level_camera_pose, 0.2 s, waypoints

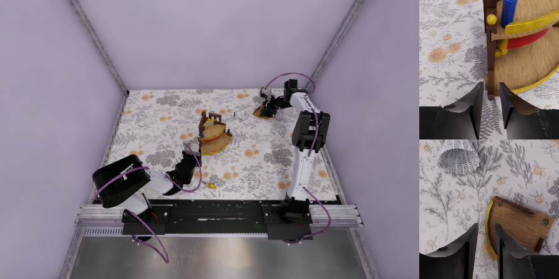R 279 807 657, -70 63 32, 39 -3 92, 23. L -74 784 404, 23 21 95, 97 0 -24, 21. Camera 858, -2 86 51, 100 2 0
R570702414430563532539497592023 L481696351523521595597500476021

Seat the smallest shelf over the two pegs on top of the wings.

R569707414430564531540499592024
